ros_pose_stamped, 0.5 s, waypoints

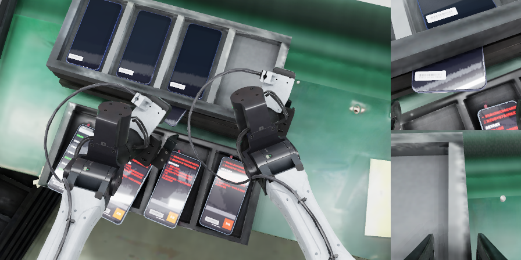R 409 -207 186, 71 -32 -63, -40 -92 2, 36. L 376 35 164, 50 -47 -72, -68 -74 1, 98. Camera 115 -22 1134, 24 -3 -97, -11 -99 0
right_pose: {position: {x: 0.4094, y: -0.2071, z: 0.1858}, orientation: {x: 0.885, y: -0.180, z: 0.418, w: 0.097}}
right_gripper: {position: 0.0362}
left_pose: {position: {x: 0.3760, y: 0.0347, z: 0.1642}, orientation: {x: 0.866, y: -0.335, z: 0.344, w: 0.139}}
left_gripper: {position: 0.0982}

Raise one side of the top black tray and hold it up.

right_pose: {position: {x: 0.4102, y: -0.2106, z: 0.1812}, orientation: {x: 0.889, y: -0.174, z: 0.413, w: 0.094}}
right_gripper: {position: 0.0358}
left_pose: {position: {x: 0.3867, y: 0.0339, z: 0.1757}, orientation: {x: 0.868, y: -0.320, z: 0.357, w: 0.130}}
